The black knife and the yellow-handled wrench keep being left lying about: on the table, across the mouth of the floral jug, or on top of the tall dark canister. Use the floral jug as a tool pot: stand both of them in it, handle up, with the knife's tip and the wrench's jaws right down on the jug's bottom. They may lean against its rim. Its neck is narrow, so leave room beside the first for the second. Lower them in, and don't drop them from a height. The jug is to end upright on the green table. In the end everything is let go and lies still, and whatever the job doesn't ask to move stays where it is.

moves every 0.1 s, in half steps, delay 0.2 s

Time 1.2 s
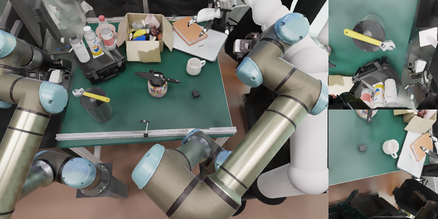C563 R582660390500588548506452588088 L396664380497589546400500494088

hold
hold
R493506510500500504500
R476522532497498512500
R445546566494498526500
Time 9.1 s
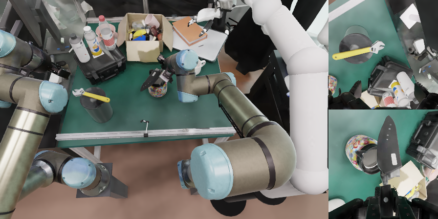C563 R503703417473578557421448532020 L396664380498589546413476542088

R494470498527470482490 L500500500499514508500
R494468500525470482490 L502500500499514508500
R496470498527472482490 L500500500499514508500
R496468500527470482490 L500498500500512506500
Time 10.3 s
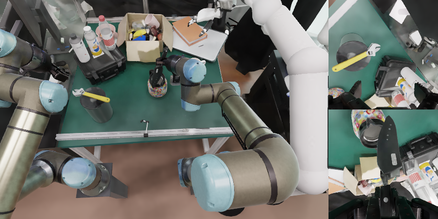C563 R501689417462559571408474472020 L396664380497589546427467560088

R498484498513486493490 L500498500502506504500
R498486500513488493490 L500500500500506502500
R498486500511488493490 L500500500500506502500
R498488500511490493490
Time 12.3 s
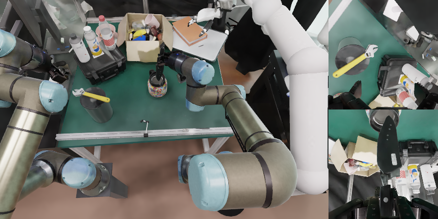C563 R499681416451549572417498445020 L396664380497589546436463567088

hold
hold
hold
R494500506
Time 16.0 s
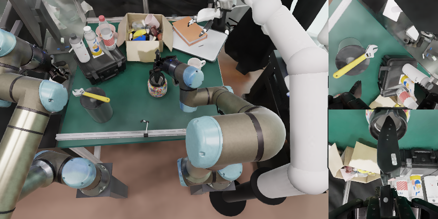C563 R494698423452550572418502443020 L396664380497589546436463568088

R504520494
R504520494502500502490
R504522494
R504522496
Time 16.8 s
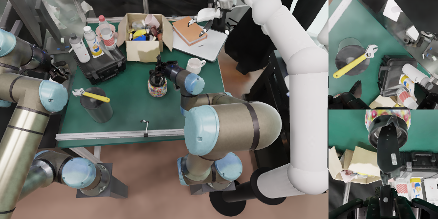C563 R495704421451547573418502443020 L396664380497589546436463568088

R504520496
R502520496502500502490
R502520496
R502522496
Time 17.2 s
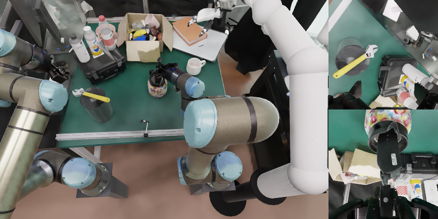C563 R496707421450546574418502443020 L396664380497589546436463568088

R502518498
R502518500
R500518500
R500516500
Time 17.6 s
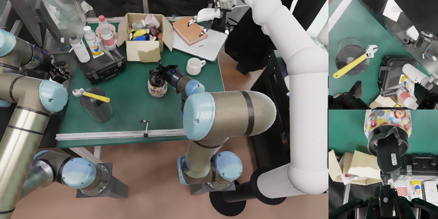C563 R496710420450545574418502443020 L396664380497589546436463568088

R500512500
R500512498
R500512498
R500512498
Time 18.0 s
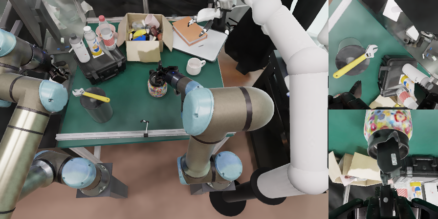C563 R496712420450545574418502443020 L396664380497589546436463568088

R500510500
R500510500
R500508500
R500508498
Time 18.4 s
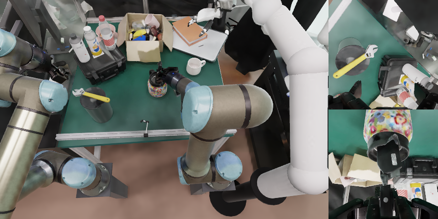C563 R496714420450545574418502443020 L396664380497589546436463568088

R500508498
R500510498
R500508500
R500508500
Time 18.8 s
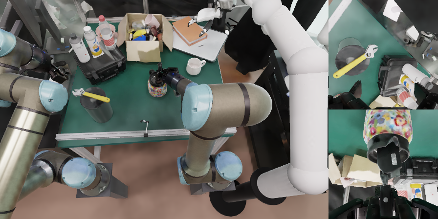C563 R496715420450545574418502443020 L396664380497589546436463568088

R500510498
R500512498
R500500500500500500490
hold
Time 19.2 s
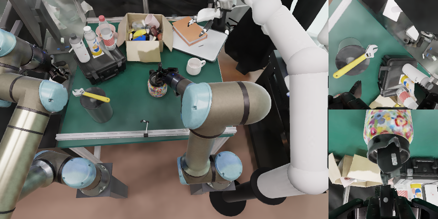C563 R496715420450544574418503443020 L396664380497589546436463568088

hold
hold
hold
R500502500500500500514
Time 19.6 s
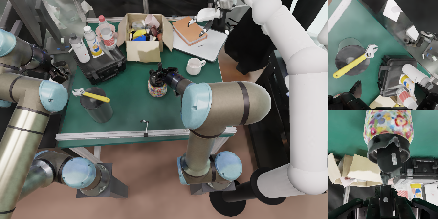C563 R496715420450544574418503443020 L396664380497589546436463568088

R500502500500500500513
R500500500500500500513
R500500500500500500505
hold
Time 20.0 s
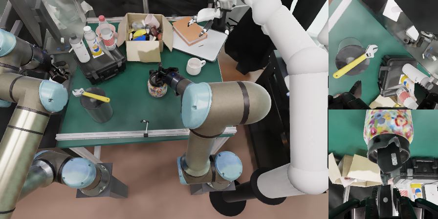C563 R496715420450544574418503443031 L396664380497589546436463568088

hold
hold
hold
hold
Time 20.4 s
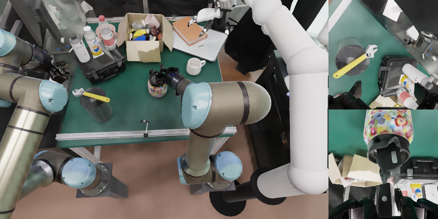C563 R496715420450544574418503443033 L396664380497589546436463568088

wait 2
R507486488
R513472479
R525446464
R531430456
R536410450500500500540
R536404450500500500540
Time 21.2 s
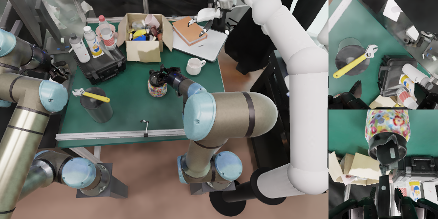C563 R499709416450544574418503443033 L396664380497589546436463568088

R531400454502500500540
R527404458502500500539
R516438477500500500526
R507472492500500500512
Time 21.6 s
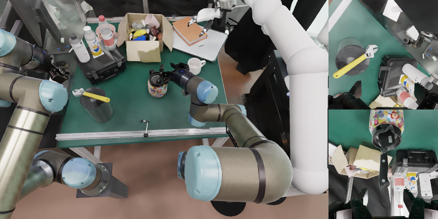C563 R505692407450544574418503443069 L396664380497589546436463568088

hold
hold
hold
hold
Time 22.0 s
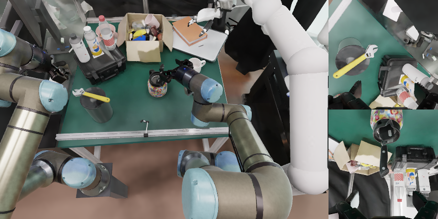C563 R506686405450544574418503443088 L396664380497589546436463568088

L508512503496504504500
L526546508485512511500
L549590511470524526500
L570628509457534539500
L582644500450544553500
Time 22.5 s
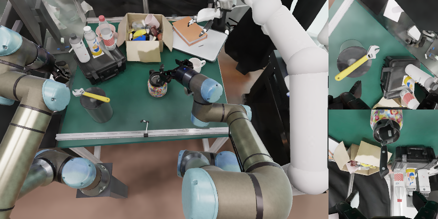C563 R506687405450544574418503443088 L399669381496591541441465573088

L587646490447552565500
L583632484451560573500
L577610481459564575500
L568584481467562572500
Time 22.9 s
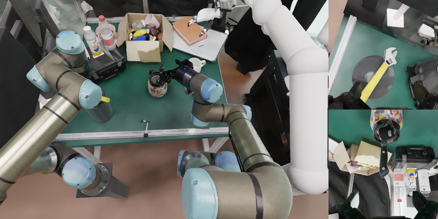C563 R506687405450544574418503443088 L413694380471594516475476594088

L559560484475558564500
L547538491484546553500
L530520496492532534500
L514508499497514516500
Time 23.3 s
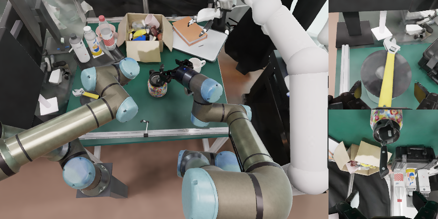C563 R506687405450544574418503443088 L426709377438577516519495598088

hold
hold
hold
hold
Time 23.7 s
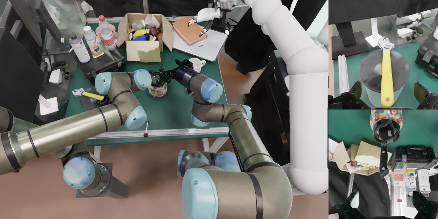C563 R506687405450544574418503443088 L428710377432571520529500596088

L494504504500500500460
L488510505500500500460
L483514507500500500460
L484514505500500500471
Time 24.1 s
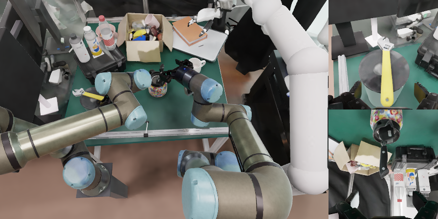C563 R506687405450544574418503443088 L428711377432571520529500596079

L486512505500500500487
L486512505500502500494
L488510505
L488510505
